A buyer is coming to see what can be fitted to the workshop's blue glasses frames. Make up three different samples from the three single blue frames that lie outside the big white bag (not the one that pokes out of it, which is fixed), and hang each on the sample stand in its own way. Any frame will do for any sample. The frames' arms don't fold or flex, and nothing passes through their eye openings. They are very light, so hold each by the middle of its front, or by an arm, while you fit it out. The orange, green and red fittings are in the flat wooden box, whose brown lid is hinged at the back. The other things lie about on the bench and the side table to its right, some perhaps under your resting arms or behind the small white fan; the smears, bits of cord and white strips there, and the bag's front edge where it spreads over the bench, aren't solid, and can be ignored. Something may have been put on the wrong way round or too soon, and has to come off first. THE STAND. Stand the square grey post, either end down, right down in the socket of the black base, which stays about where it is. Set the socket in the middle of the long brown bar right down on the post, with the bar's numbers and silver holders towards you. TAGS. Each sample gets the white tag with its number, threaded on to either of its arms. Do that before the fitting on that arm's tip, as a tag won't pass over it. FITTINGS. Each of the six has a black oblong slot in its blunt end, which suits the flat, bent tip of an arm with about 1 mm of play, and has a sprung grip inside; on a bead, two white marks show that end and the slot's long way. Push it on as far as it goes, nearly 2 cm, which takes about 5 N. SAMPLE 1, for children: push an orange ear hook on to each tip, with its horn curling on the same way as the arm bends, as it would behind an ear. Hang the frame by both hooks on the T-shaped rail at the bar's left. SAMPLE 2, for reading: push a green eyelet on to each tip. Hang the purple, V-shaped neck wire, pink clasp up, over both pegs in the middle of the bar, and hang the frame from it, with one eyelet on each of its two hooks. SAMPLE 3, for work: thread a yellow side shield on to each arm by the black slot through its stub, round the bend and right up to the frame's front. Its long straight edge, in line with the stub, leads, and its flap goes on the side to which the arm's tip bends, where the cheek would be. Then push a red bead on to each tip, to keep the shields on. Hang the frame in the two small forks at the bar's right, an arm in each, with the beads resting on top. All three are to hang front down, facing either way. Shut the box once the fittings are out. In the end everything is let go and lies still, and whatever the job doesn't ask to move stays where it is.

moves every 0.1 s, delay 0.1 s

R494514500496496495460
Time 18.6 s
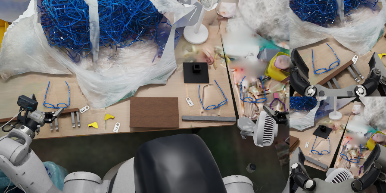C571 R624715319467526591594499535127e622754210 L404738326540527588591503458126e420760216

R489529499492492490460
R492523500494494493460
R492522500494494492460
R488529500491491489460e510483492
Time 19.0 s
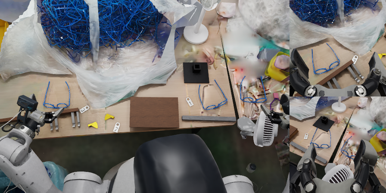C571 R621723319463536586590492543076e624751209 L404738326540527588591503458126e420760216

R486533499489490487468e514478491
R487533499489490487483
R486531499489490487494
R485529499490490487500
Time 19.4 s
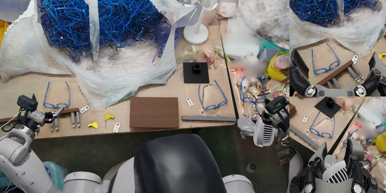C571 R616735319460554574581482556037e628744208 L404738326540527588591503458126e420760216

R485528498490490487500e515475501
R485527498490490487500e517471503
R486526498489489487500
R485525498489489487500
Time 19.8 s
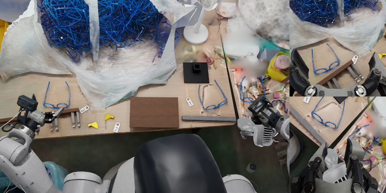C571 R610746318463571560568477570036e634735210 L404738326540527588591503458126e420760216

R486524498489490487500
R486523498490490487500
R486521498490489487500e513469521
R485520498490489487500e512468525
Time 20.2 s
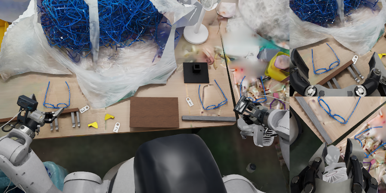C571 R605755318470585544552476582036e639725217 L404738326540527588591503458126e420760216

R487519498490490487500
R487518498490490487500
R486517498489490487500
R487516498489490487500
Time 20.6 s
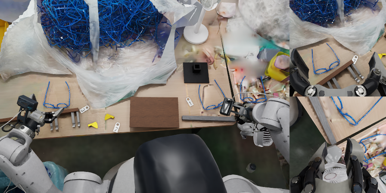C571 R600761318480593530537479590036e643715227 L404738326540527588591503458126e420760216

R487515498490489487500
R488514498490490488500
R493509498493494493500
R494507499495495493500
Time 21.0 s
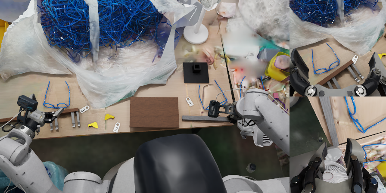C571 R594767317495599513519488597036e642703244 L404738326540527588591503458126e420760216

R493507499494495492500
R492506498494494493500
R496505499496496495500e492478517
R496504499496497495500e490474516
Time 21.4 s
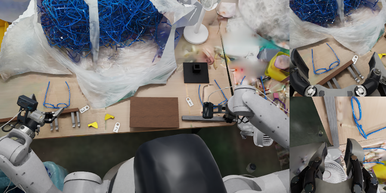C571 R591769317504600506511493599036e639698253 L404738326540527588591503458126e420760216

R498501499496497494500
R496501500496496494500
R496501500496496494500
R496502499496496495500e484474517
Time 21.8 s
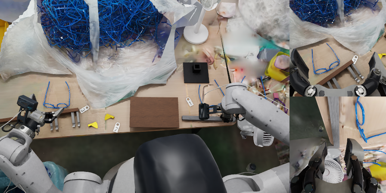C571 R589770317511599502506498600036e635690259 L404738326540527588591503458126e420760216

R498502499498498497500e488478509
R503500500
hold
hold
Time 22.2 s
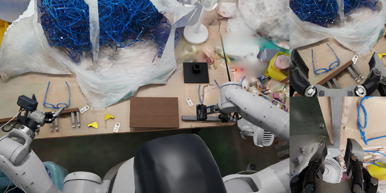C571 R588770316515599499503500600036e631684263 L404738326540527588591503458126e420760216

hold
R501513501
R502523501
R502526497
R501521497498501500500e493496509
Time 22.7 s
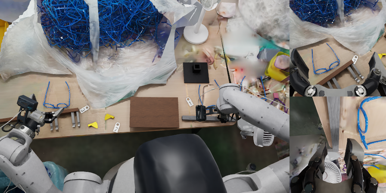C571 R589775317515599500503499600036e631686264 L404738326540527588591503458126e420760216

R501516498e492492509
R503511500
R502510500
R501509499
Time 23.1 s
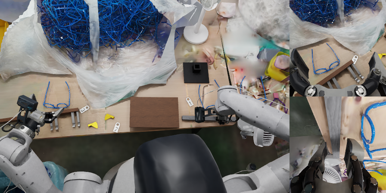C571 R589782317515599499503500600036e629685267 L404738326540527588591503458126e420760216

R500508499
R500507499
R500507499
R500506500
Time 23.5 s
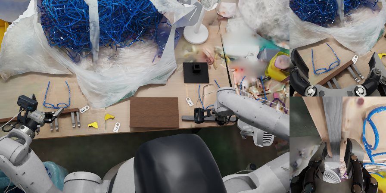C571 R589784317515599499503501600036e629686268 L404738326540527588591503458126e420760216

R501506499
R501504499
R500502499e497497503
Re497497502
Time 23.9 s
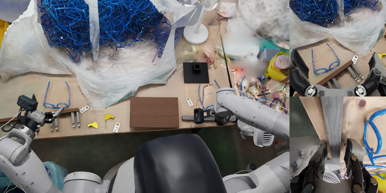C571 R589787316515599499503501600036e629686269 L404738326540527588591503458126e420760216

hold
hold
R501500500500500499463
R501500500500500499463
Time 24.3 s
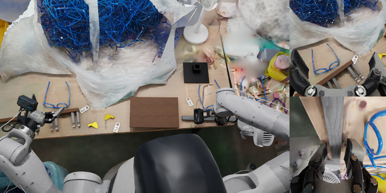C571 R589787316515599499503501600036e628686269 L404738326540527588591503458126e420760216

R500500500500500500477
R500501500500500500479
R500501500500500500479
R500500500500500500479
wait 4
R500485500 L504496505498503503460
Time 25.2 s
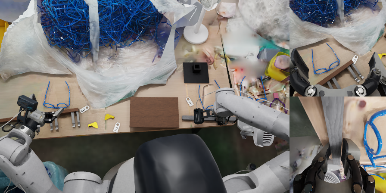C571 R589787317516599499503501600021e628685269 L404738326540527588591503458126e419759217

R500470500 L509493509497507507460
R500463502 L512490512497508509460
R499476502 L507494508498505505460e476484499
R497476507503502503490 L508496508497506506460e473480498
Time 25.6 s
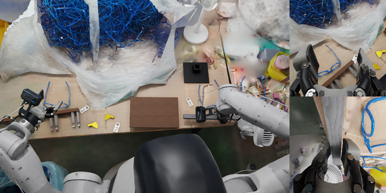C571 R589777316516599498504501600021e629681265 L407735330544533583586509451075e412755219

R496470510505505505490e501485486 L510502508493508510469
R497471513506505504490e499484487 L511500508495508508485
R497477516508507506490 L511503508495508509495
R494481521510510509490 L513505509493510511500e470469510
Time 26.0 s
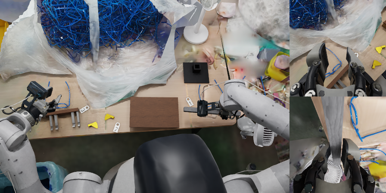C571 R588767319511599502508497600021e629677262 L410735332548543577581513442038e402748220

R493481524512511511490 L513506508492512513500e467462511
R493482524512511511490 L511513505490511514500
R493483524512511511490 L508517502490510513500
R493483524512511511490 L507517501490510513500
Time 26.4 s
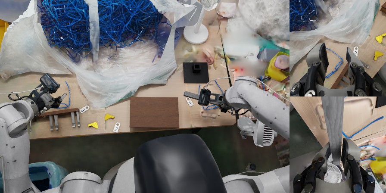C571 R585761328498599517525484596021e633679256 L415738335549559564568519429037e391735225

R493485524512511511490 L503519500490509513500e481463512
R493486524512511510490 L501520498490509513500e483461511
R492487523511511510490 L496524494489508514500
R492487522511510511490 L493525492489508514500
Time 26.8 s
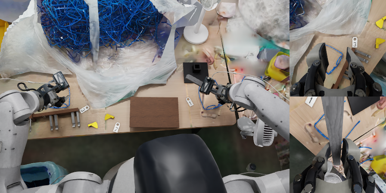C571 R582754339487592537546473585021e636684252 L417746335543577546553520417037e383720231

R493489522511510511490 L490524492489507514500
R492491522511511511490 L487522492490507515500
R492492521511510510490 L484521490490507515500
R492493520511510510490 L481521489490506514500e497457513
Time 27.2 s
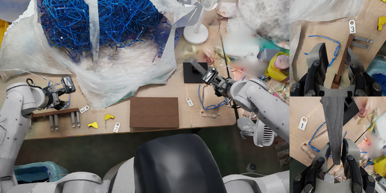C571 R579749349480582554563469571021e637687251 L412756331530591529540516410037e380706236

R492493521511511510490 L477519489490505515500e500452514
R492494521511510510490 L474521486489505516500
R492496521511510511490 L472518486489505516500
R493497521511510511490 L470515486489505515500e509458520
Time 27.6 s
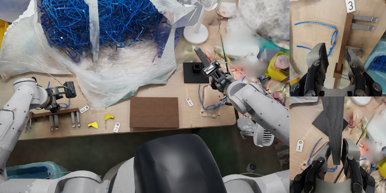C571 R577746358479568570579469554021e638690252 L403763327511598514530510405037e380690242

R492498520510510510490 L467511488490505516500e512457521
R491499520510510510490 L461507488490504518500
R491500520510510510490 L464504490491504516500
R492501520510510510490 L463504489491504516500
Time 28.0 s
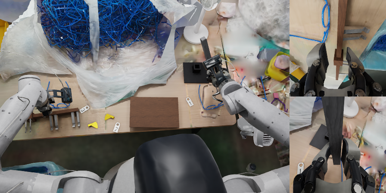C571 R574744367482552583590475535021e636692257 L390767323489599501521503402037e384676250

R492501521511510510490 L461500490491503517500
R492503521510510510490 L462499492491503517500
R492505521510510511490 L477499495495502510500
R492504522511511511490 L494501497498500503500
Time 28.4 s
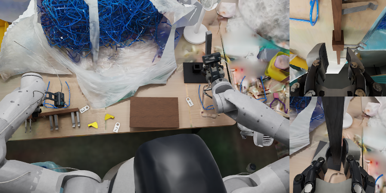C571 R572744376489535593597486517021e633696266 L376767320468594491517496401037e390667258

R492508520509510510490 Le511487508
R492509517508508508490e483513524 Le513484510
R495508514506507506490e485507520 L496500498
R497509507503503502490 L498500499
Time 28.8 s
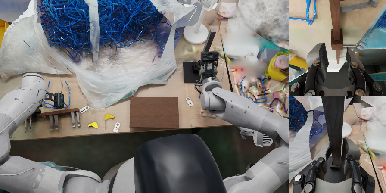C571 R569746384499521598600498502021e627704275 L375767319467594490517495402037e394663261

R499511502 Le511488507
R500509501 Le514485509
R499506501501500501490e493492507 L496498499
R499505501e492488508 L498500499
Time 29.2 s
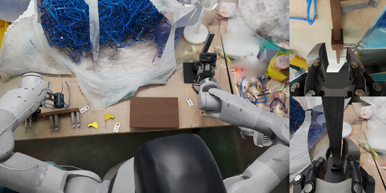C571 R568750385500520598600500500021e625705278 L375767319467594490517495402037e397660263

R500504502 Le511490507
R500504502501501500490 Le515488510
R500505501 L496499498
R499504500e495492505 L497500498
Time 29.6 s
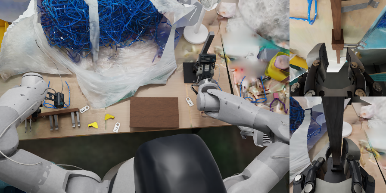C571 R568752385501518598600500499021e623703280 L375767319467594490517496402037e400657265

Re496490504 Le504497502
R500497501 Le504497502
R500498501
hold
